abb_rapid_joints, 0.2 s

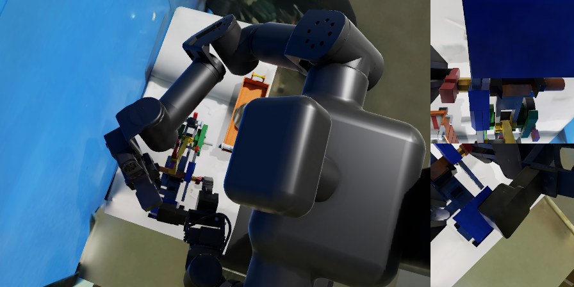R joints -44 -17 71 -99 27 24 88, 310 75 126, -25 23 -94, 67 74 0, 15. L joints 25 30 -23 -120 81 44 24, 177 13 27, 21 -68 -70, 2 -72 70, 14. Camera 124 99 1150, 6 -18 -98, -95 -32 0
T_ROB_R: MoveAbsJ [-44.3,-16.7,70.7,-99.3,27.3,24.4,87.8], vmax, fine, tool0;
T_ROB_R: g_MoveTo 15.1;
T_ROB_L: MoveAbsJ [25.3,30.4,-22.7,-119.8,80.8,44.2,24.0], vmax, fine, tool0;
T_ROB_L: g_MoveTo 13.8;

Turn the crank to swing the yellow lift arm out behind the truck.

T_ROB_R: g_MoveTo 0.0;
T_ROB_L: MoveAbsJ [26.1,31.8,-21.5,-120.1,81.4,44.1,23.1], vmax, fine, tool0;
T_ROB_L: g_MoveTo 0.0;
